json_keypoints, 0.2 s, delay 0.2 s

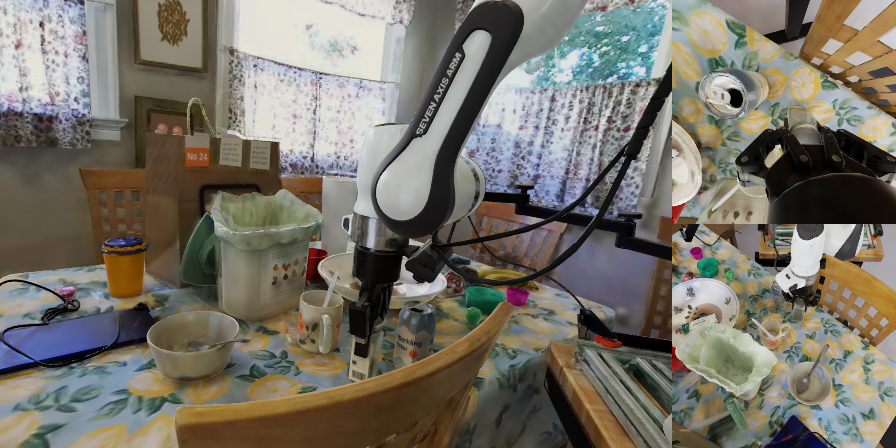R 439 -128 81, 1 0 -100, 26 96 0, 45. Camera 414 460 408, 15 -96 -22, -98 -18 8
{"arm": {"points": [438.5, -128.3, 201.2, 430.8, -159.4, 81.1, 447.7, -97.1, 81.2]}}

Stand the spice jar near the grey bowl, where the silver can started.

{"arm": {"points": [432.6, -123.4, 229.4, 429.3, -134.6, 109.4, 435.7, -111.6, 109.5]}}
